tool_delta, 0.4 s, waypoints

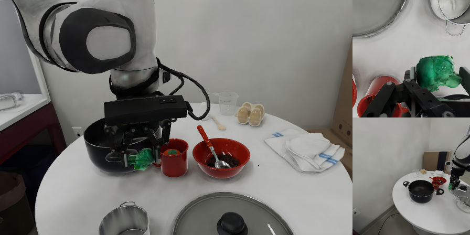R -98 296 426, -6 100 2, -97 -6 -25, 59. Camera 429, -3 42 91, 100 6 0

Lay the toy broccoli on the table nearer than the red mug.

R497500569500497480460
